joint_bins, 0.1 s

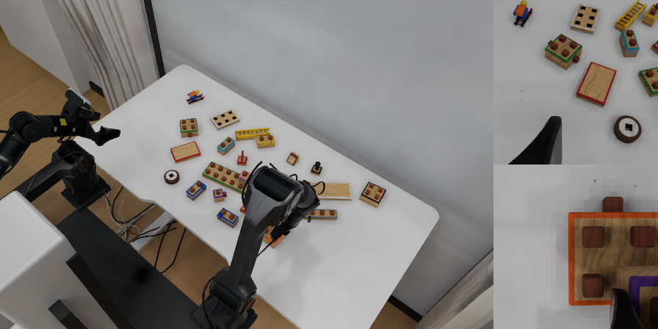R joints 1 112 -50 29 33 -112, 298 -228 68, 0 26 -97, 100 -1 0, 31. L joints 1 -2 -25 -6 63 2, 110 286 301, 83 -9 -56, -6 -100 8, 100. Camera -242 -561 1182, 46 40 -79, 66 -75 0

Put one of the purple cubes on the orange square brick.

128 128 128 129 128 127 0 128 128 128 128 128 128 255
